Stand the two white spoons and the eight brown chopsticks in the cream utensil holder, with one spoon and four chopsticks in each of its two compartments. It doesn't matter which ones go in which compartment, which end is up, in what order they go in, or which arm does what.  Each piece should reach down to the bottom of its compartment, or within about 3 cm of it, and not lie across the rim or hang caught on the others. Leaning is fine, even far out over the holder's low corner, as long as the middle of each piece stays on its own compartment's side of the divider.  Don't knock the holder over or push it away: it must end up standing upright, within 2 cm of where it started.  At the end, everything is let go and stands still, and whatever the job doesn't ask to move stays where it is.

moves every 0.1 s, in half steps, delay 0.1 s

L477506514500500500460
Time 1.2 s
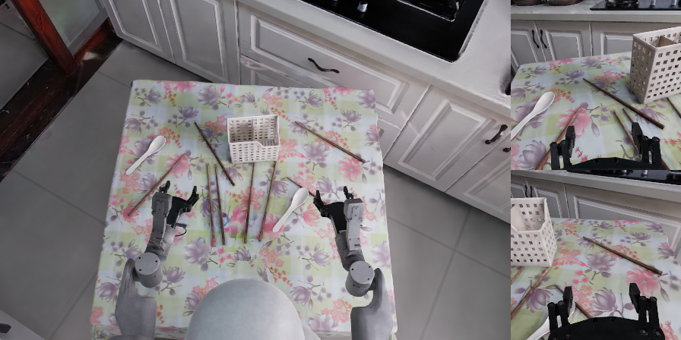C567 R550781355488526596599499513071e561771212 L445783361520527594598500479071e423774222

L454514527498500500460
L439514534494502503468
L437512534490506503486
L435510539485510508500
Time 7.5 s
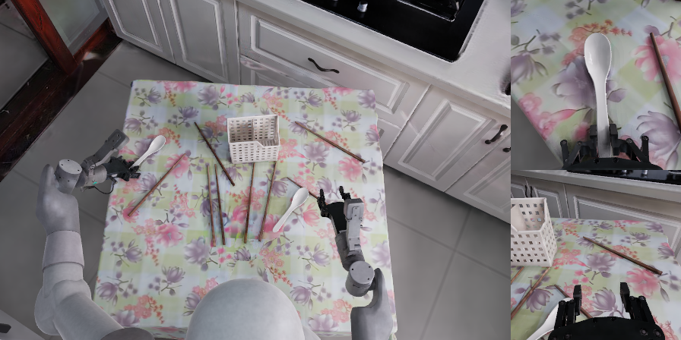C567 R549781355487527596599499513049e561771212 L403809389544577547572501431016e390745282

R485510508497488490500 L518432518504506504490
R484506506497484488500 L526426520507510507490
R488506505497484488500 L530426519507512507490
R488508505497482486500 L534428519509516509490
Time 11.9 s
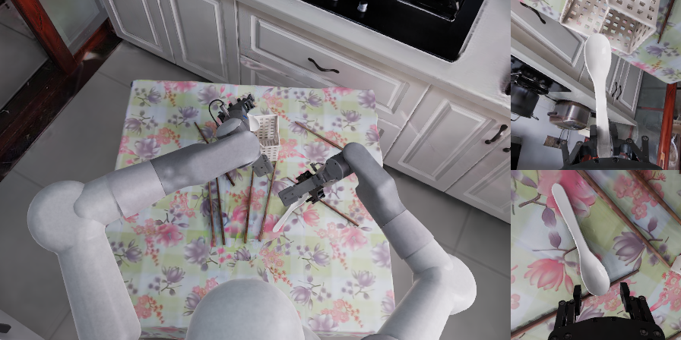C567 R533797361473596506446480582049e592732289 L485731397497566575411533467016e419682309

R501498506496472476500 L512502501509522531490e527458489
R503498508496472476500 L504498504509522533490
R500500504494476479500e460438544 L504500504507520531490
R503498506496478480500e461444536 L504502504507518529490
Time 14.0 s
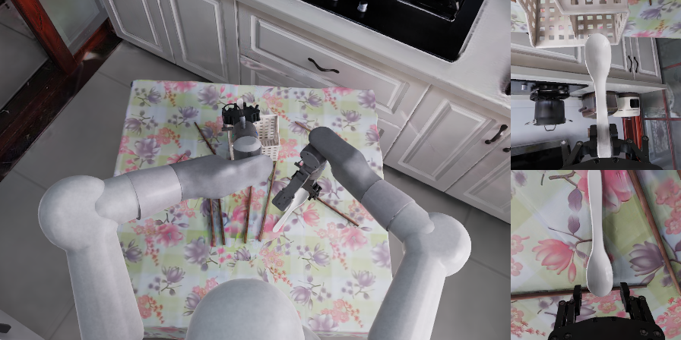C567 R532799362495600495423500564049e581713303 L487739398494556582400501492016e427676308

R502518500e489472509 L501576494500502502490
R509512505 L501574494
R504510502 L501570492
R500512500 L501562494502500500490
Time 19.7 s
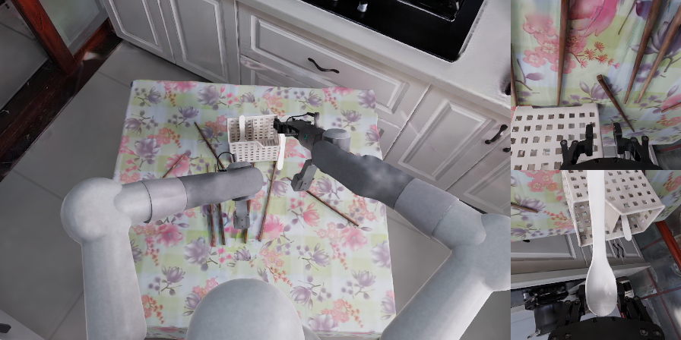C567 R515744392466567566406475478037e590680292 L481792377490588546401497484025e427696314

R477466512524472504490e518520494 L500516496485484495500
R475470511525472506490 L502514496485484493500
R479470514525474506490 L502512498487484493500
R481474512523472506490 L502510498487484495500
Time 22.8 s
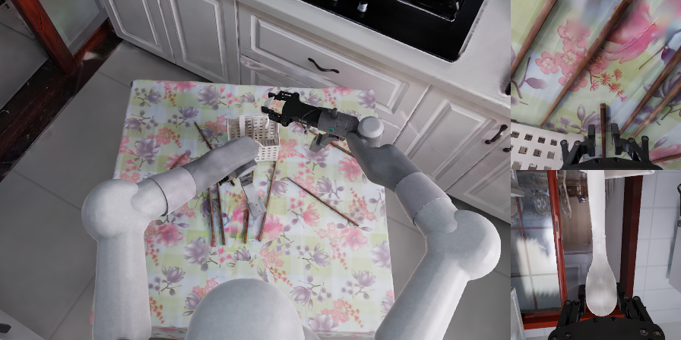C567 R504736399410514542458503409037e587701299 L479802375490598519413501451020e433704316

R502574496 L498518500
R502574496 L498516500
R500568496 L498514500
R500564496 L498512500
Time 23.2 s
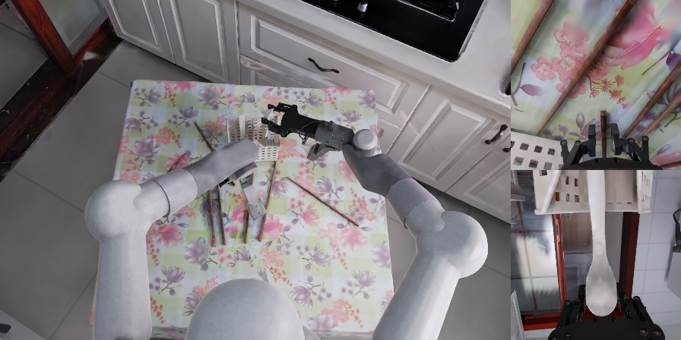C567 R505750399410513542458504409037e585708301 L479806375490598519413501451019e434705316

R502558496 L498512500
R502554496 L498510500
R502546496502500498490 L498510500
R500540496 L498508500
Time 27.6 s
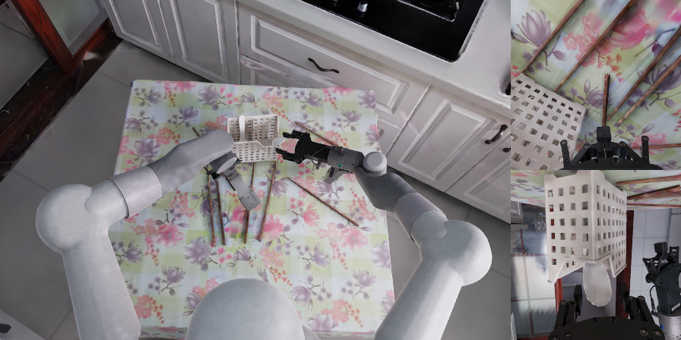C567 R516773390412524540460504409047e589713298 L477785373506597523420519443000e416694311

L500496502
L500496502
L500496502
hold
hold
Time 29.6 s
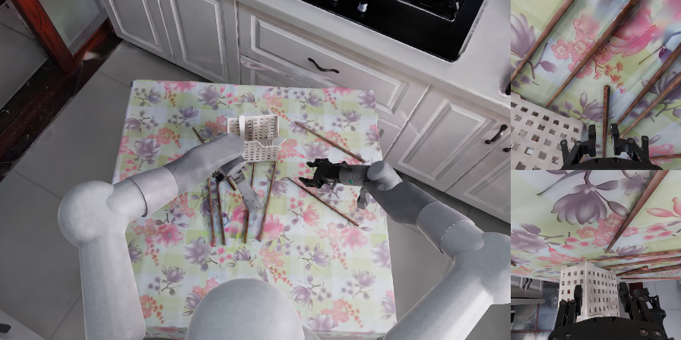C567 R535792374439571535451502413047e599700289 L478796375500598521418512445019e424699314

R483512494490502483500e491506509 L500510498e518494502
R482506498490504485500 L500508498498502504500e518492502
R491518495483508474500 L500506502499502506500
R484506500490502483500 L502504500
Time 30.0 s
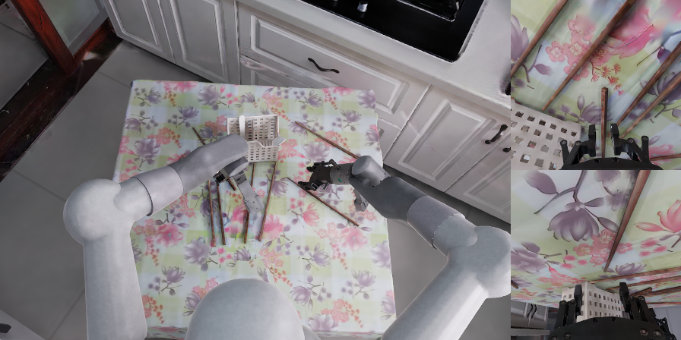C567 R534797373454584529448501415047e596699292 L478797375497598520417508445019e427699315

R488504501490502483500 L502506498498502504500
R496512498483508474500 L498508498499502506500
R488502501490504483500 L500508498
R490502503490504483500e466504521 L500508500498502504500
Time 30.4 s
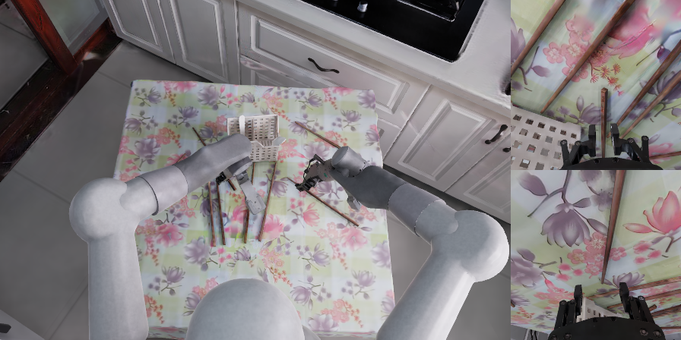C567 R532798372469592522445501416047e587697299 L478798375494598519416506446019e429699315

R496506500481508474500e447504531 L500510500499502506500
R484506500479506474500 L500510498499504506500
R484508500480506476500 L500508498
R490508499486506483500 L498506500
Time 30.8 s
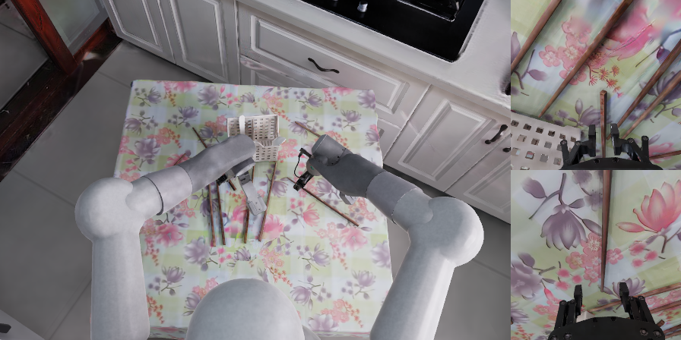C567 R531800372487599510441501419047e577697304 L478799375491598519415503447019e432700315

R490506501491502491500 L498506498498502504500
R496506500496502496500 L500506498
R496502502 L502504500
hold
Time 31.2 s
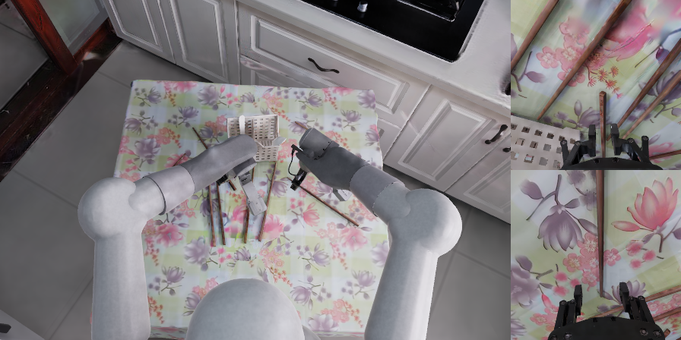C567 R530801372494600505439500420047e569698307 L478800375490598518415501447019e433701315

hold
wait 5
L500514500
L498528498
L500522498
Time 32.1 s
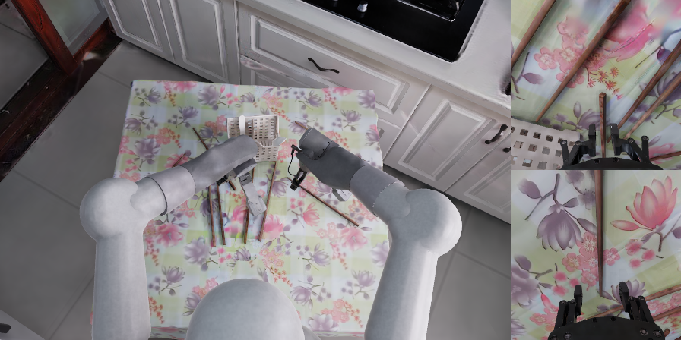C567 R530801372493600505439500421047e569698307 L478802375489598518415501448019e433701316

L500516500
L502516502
L500514500
L500510500
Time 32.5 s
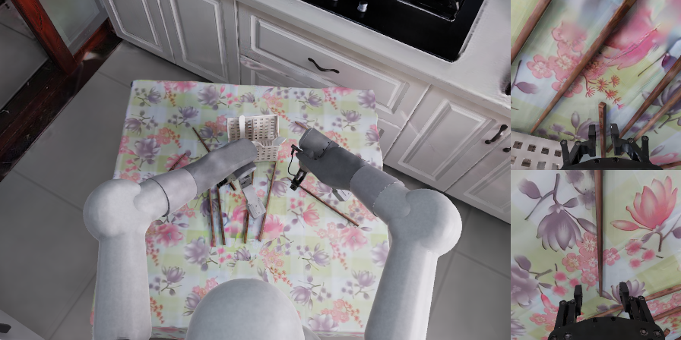C567 R530801372493600505439500421047e569698307 L478805374489598518415500448019e434704316

L502512502
L502514500
L502512500
L500510502
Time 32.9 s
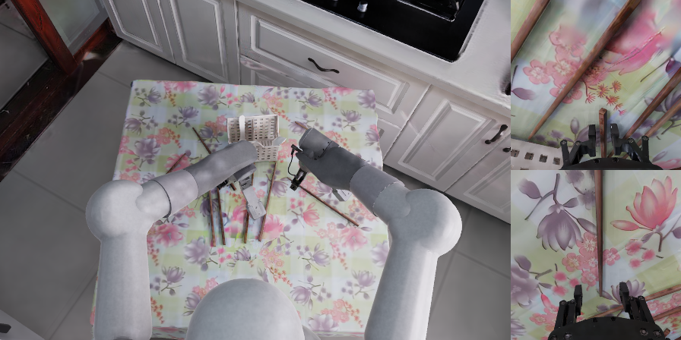C567 R530801372493600505439500421047e569698307 L478808374489598518415500448019e434705316

L500512502
L500510500
L502508500
hold
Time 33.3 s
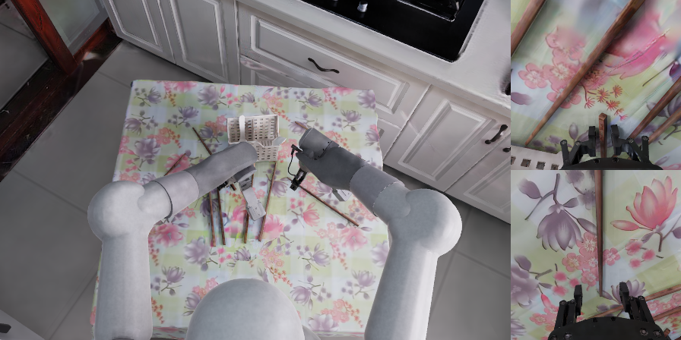C567 R530801372493600505439500421047e569698307 L478810374489598518415500447019e435707316

hold
hold
hold
L500502500500500498482
L500502500500500498482
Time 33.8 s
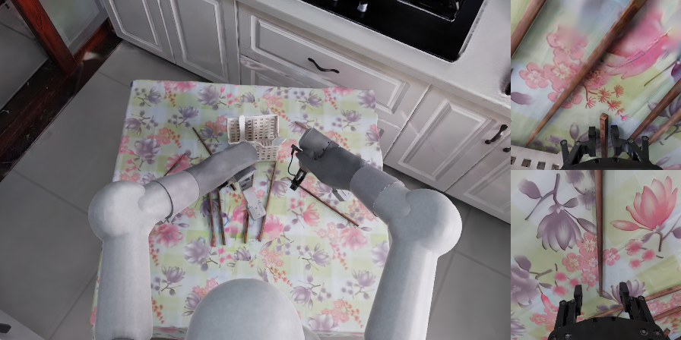C567 R530801372493600505439500421047e569698307 L478810374490598518415501447014e435707316

L498500500500500500491
L500500500500500500493
L500500500500500500493
L500498500500500500493
L499474494
L497450490502500498493
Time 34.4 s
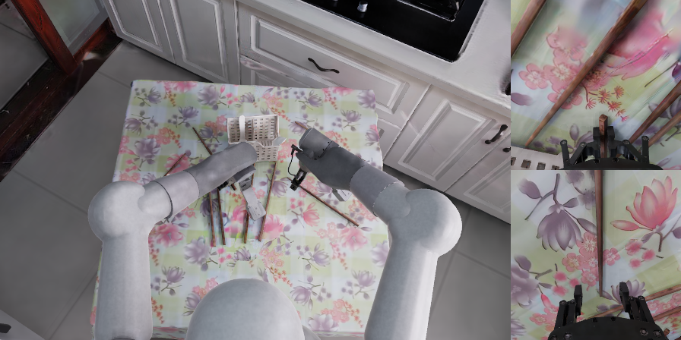C567 R530801372493600505439500421047e569698307 L478810374490598518415501448008e434706316

L500416496505494487493
L504396496506490479493
L506382503507486471493
L513380505507484467493
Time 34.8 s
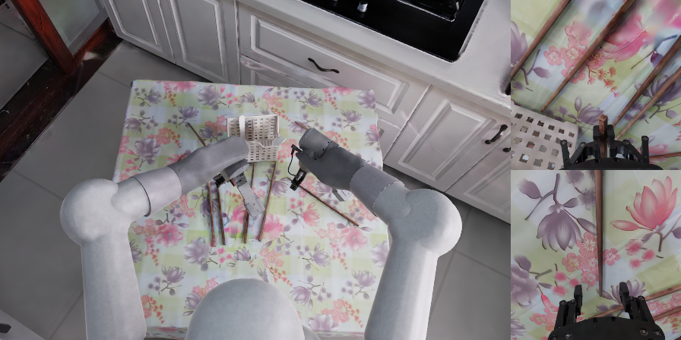C567 R530801372493600505439500421047e569698307 L478793372499598520418511444008e424696313

L515380513507484465493
L520382516506484463493
L520382522504482463493
L522384524500484464493
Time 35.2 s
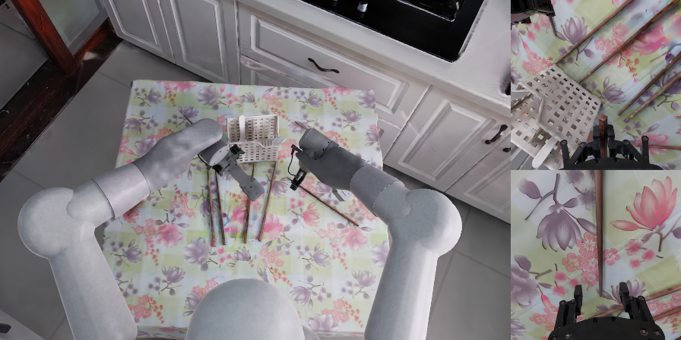C567 R530801372493600505439500421047e569698307 L482769374521595524431532435008e411689308

L527384527498484464493e471502487
L527384531498482464493e479504492
L533392533494482462493
L532396535494484462493
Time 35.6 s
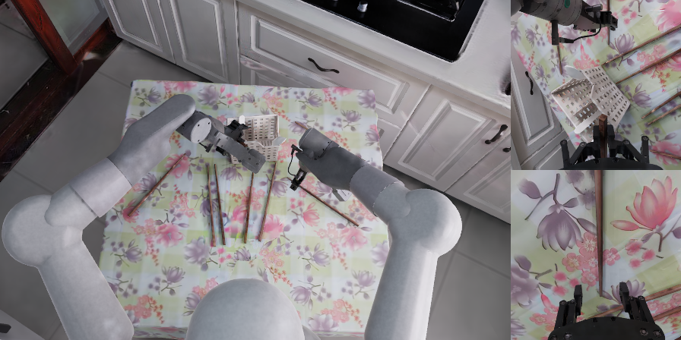C567 R530801372493600505439500421047e569698307 L488746379542587526450547427008e406688305

L534400537492484465493
L536408535490486465493
L538420534488486465493
L534428535488486465493
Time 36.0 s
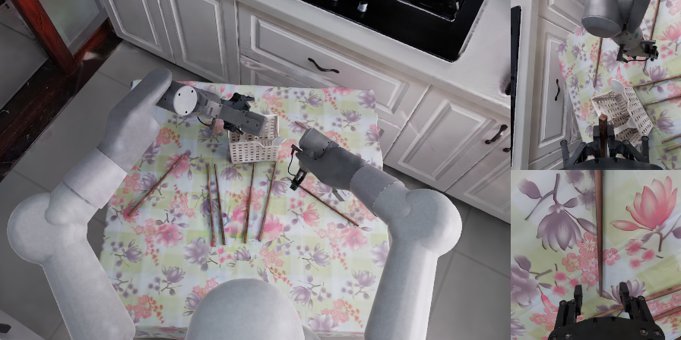C567 R530801372493600505439500421047e569698307 L495726386561575527472552420008e408688306

L533438533487486465493
L533444531485486465493
L533454529483488466493
L529460527483490468493
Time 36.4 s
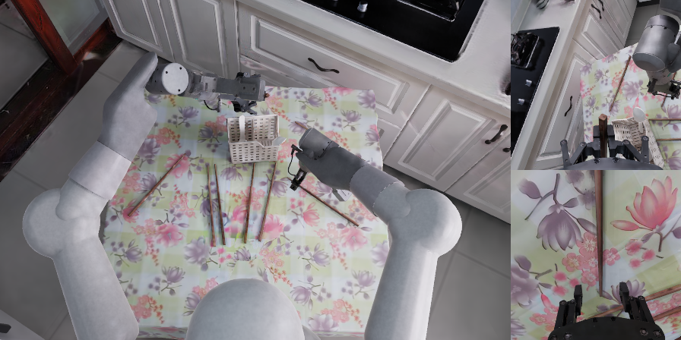C567 R530801372493600505439500421047e569698307 L502714392576560526492548412008e412691309

L522474522483490468493
L520482516481490466493
L513490513479490466493
L511492513479490468493
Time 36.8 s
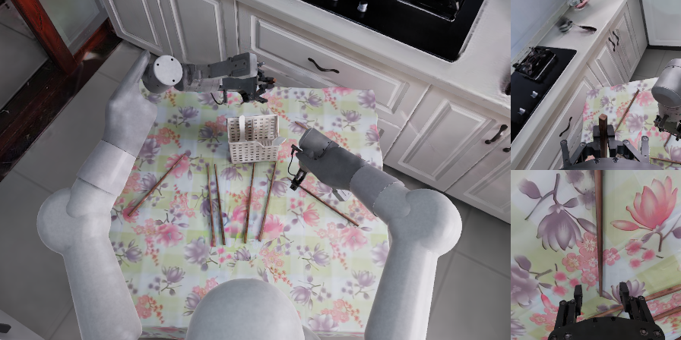C567 R530801372493600505439500421047e569698307 L507708396587543525509535407008e415696311

L503496508488494481493
L501498506486496481493
L505492508481494472493
L505498512481494474493
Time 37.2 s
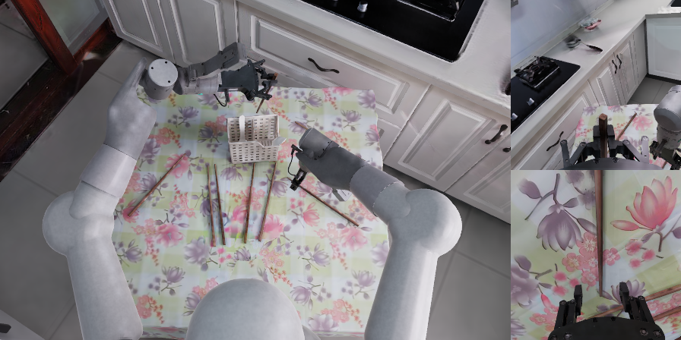C567 R530801372493600505439500421047e569698307 L509707397592530524518521404008e415701312

L507500507484496479493
L507500507491498487493
L505504508495500494493
L502500504
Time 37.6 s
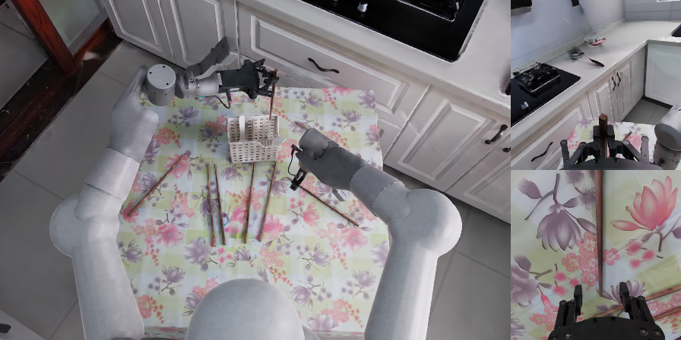C567 R530801372493600505439500421047e569698307 L510707399595521524523510403008e415706312

L502496502
L502496500
L502496500
L502496500
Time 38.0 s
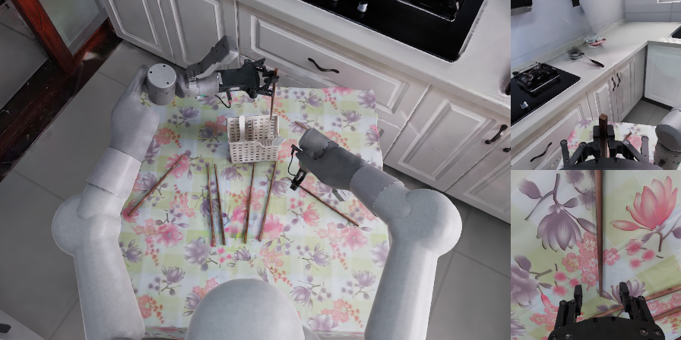C567 R530801372493600505439500421047e569698307 L510707400595520524523509403008e416706312

L502496500
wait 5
R500508498500500500469 L500524498
R500516498500498500469 L500548498502500500493
R498518498498498500479 L498570498
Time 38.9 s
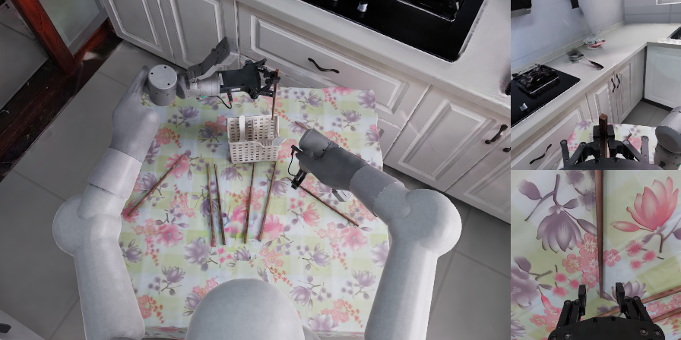C567 R530802372493600505439500420029e569698308 L510709399595519524522510403008e416707312

R498518498500500498495 L498576498502498502493
R498516500 L498576498
R496514498 L498574496502500502493
R498512500 L498568498
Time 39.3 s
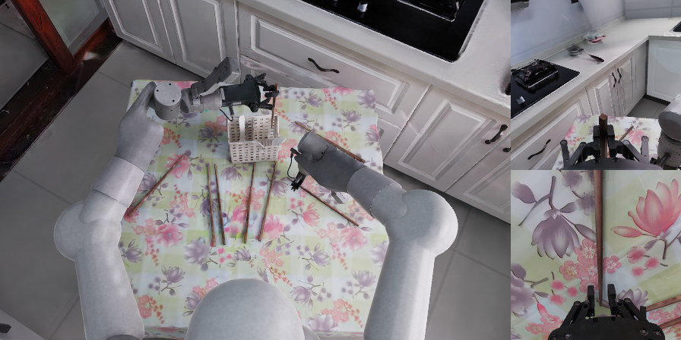C567 R530805371494600505439500420017e569700308 L510722399595519525523512403008e414714311

R498512500 L496564498
R498510502 L496558500500500502493
R498508502500498500500 L498556500502500502493
R498508502 L500548498e504532496
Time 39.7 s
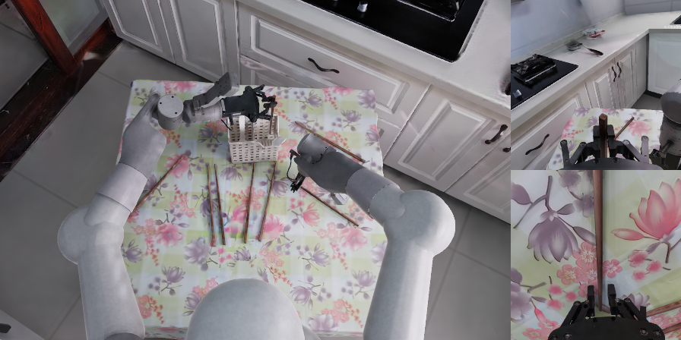C567 R530807371494600505440500420017e568702308 L510734399595519525522514403008e415719311

R500508500 L500544498e504530496
R498504500 L502522498
R500504500 L500518498
R500506502 L500520500
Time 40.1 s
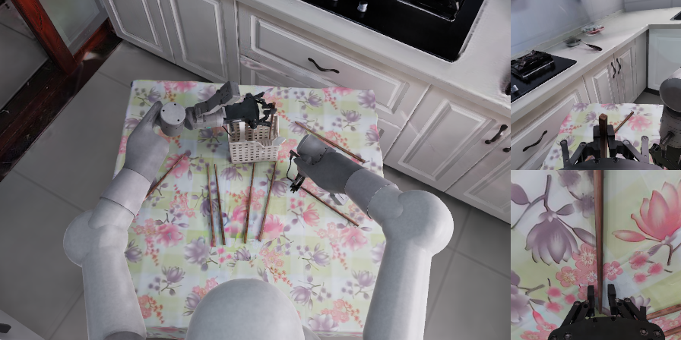C567 R529808371494600505440500420017e568702308 L510740398595519525522514404008e416723310

R500504502 L500518500
R500504502 L500516498
R498504500 L500518498502500500493
R498504500 L500516500
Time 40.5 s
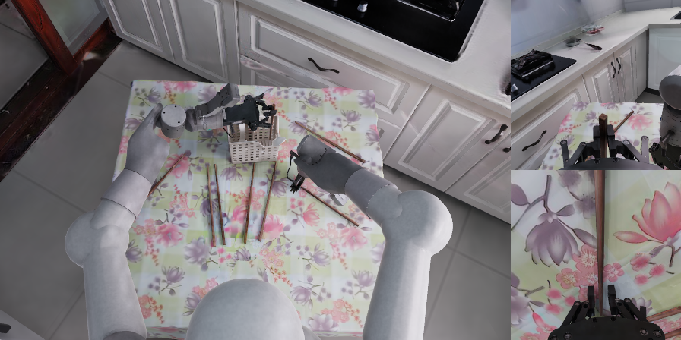C567 R530809371494600505440500420017e568703308 L510742398595518525522514404008e416724310

R498504502 L500516500
R498506502 L500514500
R500506500 L498518500
R500508498 L500518498
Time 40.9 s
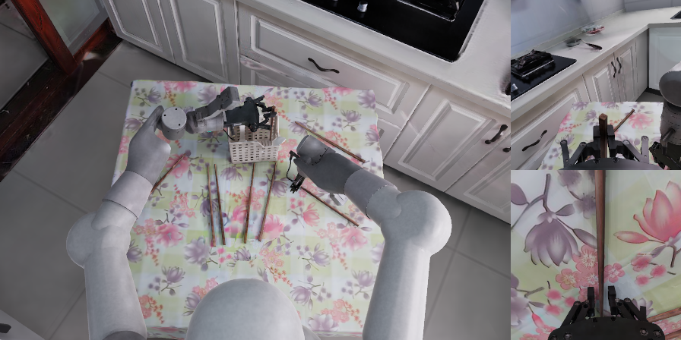C567 R529809371494600505440500420017e567703309 L510744398595518525522515404008e416725310

R500508498 L500516498
R500510500 L500512498
R500510500 L500508500
R500510498 L500508500
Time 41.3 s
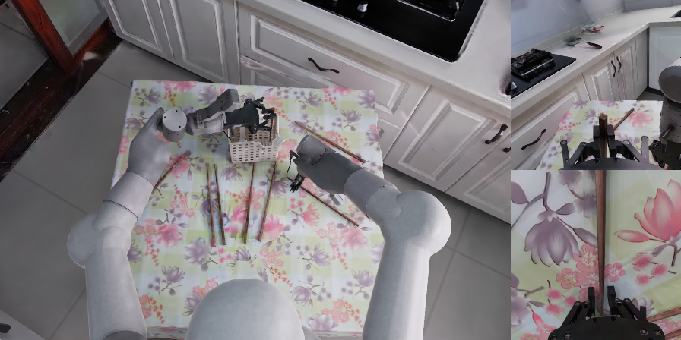C567 R529809372493600505440500420016e567703309 L510746398595518525523515404008e417726310

R500510496 L500506500
R502510496 L500506498
R502510496 L500506498
R502510496 L500504498
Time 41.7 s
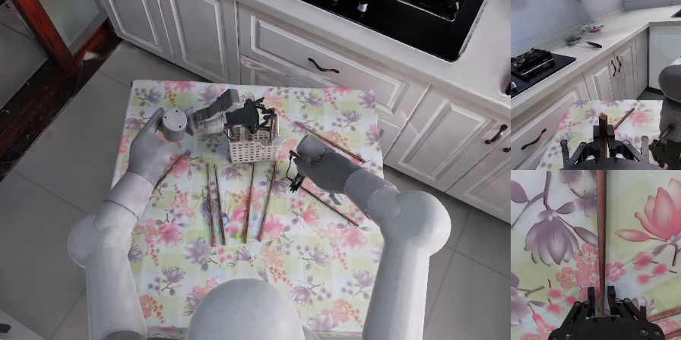C567 R529809372493600505439500420016e567703309 L510747398595518525522515404008e417726310

R502510496
R502510496
R502510496
R502510496
R502510496
R502510496500498500484 L500500500500500500514
R502510496500498500484 L500500500500500500511
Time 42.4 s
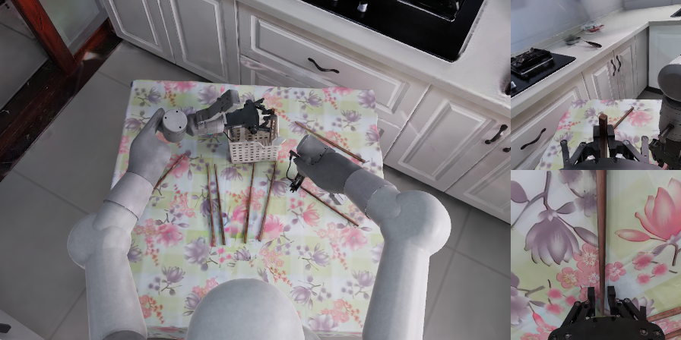C567 R529810372493600505440500420012e567703309 L510747398595518525522515404009e417726310

R504506496500500500493 L500500500500500500508
R504504498
R504504498
R504504498
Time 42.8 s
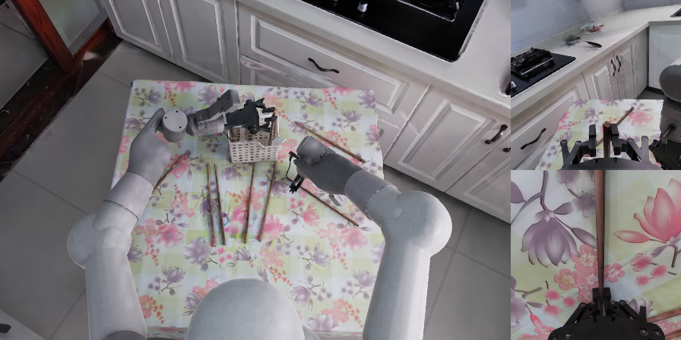C567 R529810372493600506440500420005e568703308 L510747398595518525522515404018e416726310

R504504498
R502480498 L474496497
R502458498 L449492493
R498434504504498504496 L439502496498500500500
R495426507509496507496 L447514493494504503500
